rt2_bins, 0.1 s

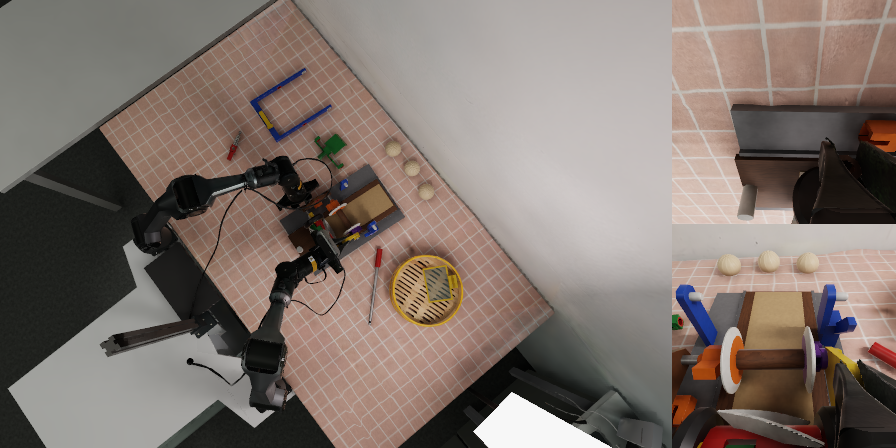R 447 -88 97, 86 -8 -50, -9 -100 0, 8. L 422 90 55, -3 -28 -96, 100 -10 -1, 20. Camera 341 -178 1400, 9 11 -99, 78 -63 0

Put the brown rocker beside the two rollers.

0 128 128 128 128 128 128 255 127 127 128 127 128 129 255
